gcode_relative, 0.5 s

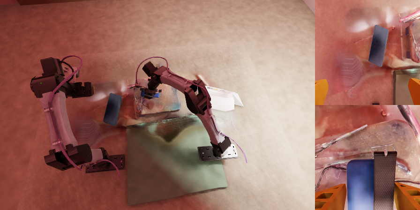R 404 57 42, 8 42 -91, 99 -17 1, 53. L 280 359 301, 46 1 -89, 2 -100 0, 93. Camera -161 27 948, 46 -3 -89, -9 -100 -2

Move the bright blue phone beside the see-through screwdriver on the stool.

T1 G91 G1 X-2.9 Y12.5 Z-4.5 A0.0 B0.3 C3.4 S34.7
